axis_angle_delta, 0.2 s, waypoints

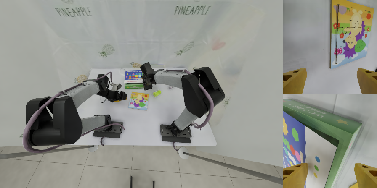R 348 -13 72, 47 19 -86, -81 -29 -51, 62. L 190 154 69, 12 -57 -81, -5 -82 57, 66. Camera -72 -8 624, 49 3 -87, 6 -100 -1

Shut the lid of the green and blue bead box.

right position: -1.2 -0.5 -4.8; rotation: -0.71 0.70 -0.06 1.6; gripper: 6.1
left position: 1.3 3.1 6.5; rotation: 0.04 -0.91 -0.41 4.3; gripper: 9.0
